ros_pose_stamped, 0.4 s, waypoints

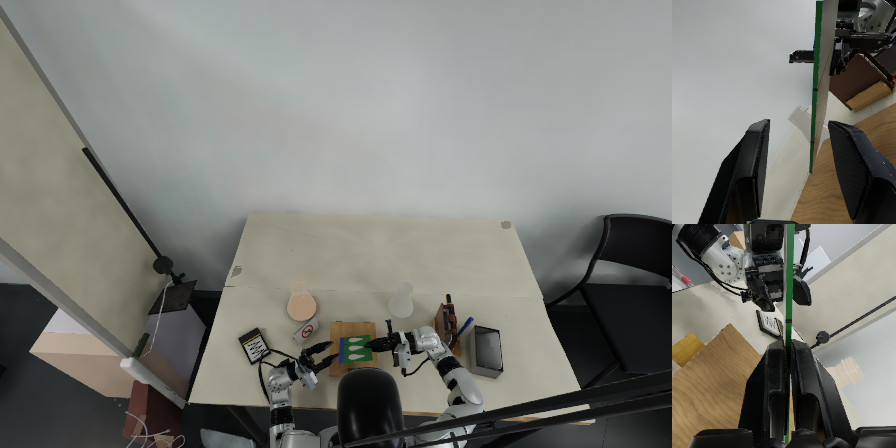R 262 -27 163, -9 99 -9, 61 13 78, 3. L 257 72 156, 36 -90 23, -52 -40 -76, 36. Camera -116 59 1077, 68 0 -73, -1 -100 -1
right_pose: {position: {x: 0.2618, y: -0.0271, z: 0.1627}, orientation: {x: -0.211, y: -0.706, z: -0.627, w: 0.252}}
right_gripper: {position: 0.0028}
left_pose: {position: {x: 0.2568, y: 0.0716, z: 0.1558}, orientation: {x: 0.313, y: -0.535, z: 0.776, w: 0.118}}
left_gripper: {position: 0.0357}

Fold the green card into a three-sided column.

right_pose: {position: {x: 0.2649, y: -0.0269, z: 0.1714}, orientation: {x: -0.203, y: -0.703, z: -0.635, w: 0.247}}
right_gripper: {position: 0.0000}
left_pose: {position: {x: 0.2568, y: 0.0716, z: 0.1559}, orientation: {x: 0.313, y: -0.535, z: 0.776, w: 0.118}}
left_gripper: {position: 0.0346}
